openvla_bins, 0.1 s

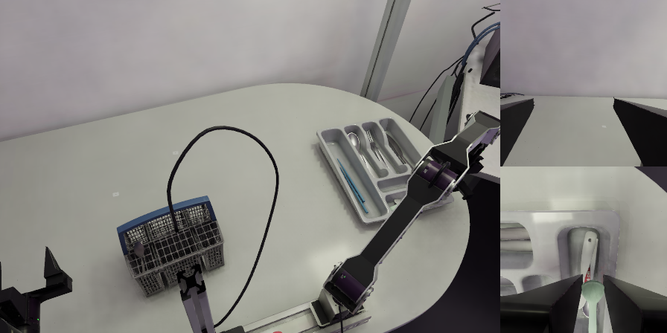R 514 72 1006, -15 69 71, 27 72 -64, 23. L -434 180 688, -34 -71 62, 94 -27 21, 89. Camera 867, 0 -66 -75

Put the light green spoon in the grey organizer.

128 129 130 128 128 128 0 128 128 128 128 128 128 255
